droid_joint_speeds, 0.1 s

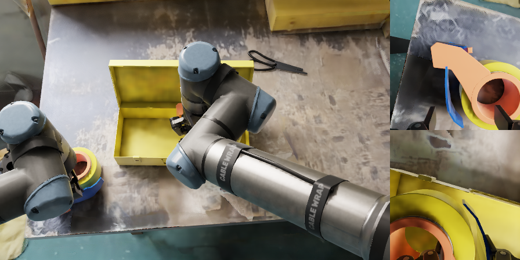R joints -46 -104 -109 -57 90 -144, 473 -29 98, 0 0 -100, -14 99 0, 49. L joints -73 -83 -132 -56 90 -87, 393 285 100, 0 1 -100, 97 23 0, 71. Camera 83 23 957, 42 -4 -91, -13 -99 -1

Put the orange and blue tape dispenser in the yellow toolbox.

[0.00, -0.16, -0.11, 0.27, 0.00, 0.00, 0.90, 0.00, 0.00, 0.00, 0.00, 0.00, 0.00, 0.20]
